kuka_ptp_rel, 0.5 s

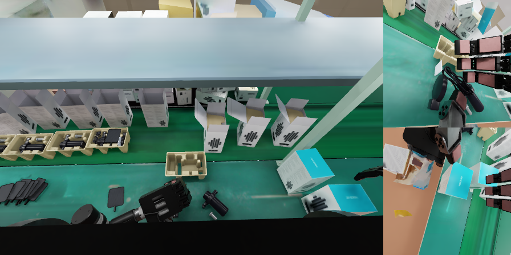R joints 12 8 -104 -84 81 -82 7, 234 -690 323, 26 85 -46, 77 -47 -44, 100, tips -34 87 164, 25 194 214, 20 220 190, 21 239 159. L joints 84 76 127 86 51 37 144, 316 44 157, -22 -73 -64, -90 40 -14, 9, tips -20 -99 157, -24 -131 148, -35 -134 110, -36 -139 75. Torso joints 34. Base. Camera 114 -1 938, 61 -2 -79, -3 -100 1

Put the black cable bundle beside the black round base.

R: GRIP(99.7)
L: PTP_REL {A1 1.07, A2 4.40, A3 1.10, A4 -1.42, A5 2.53, A6 -4.78, A7 1.96}
L: GRIP(7.4)
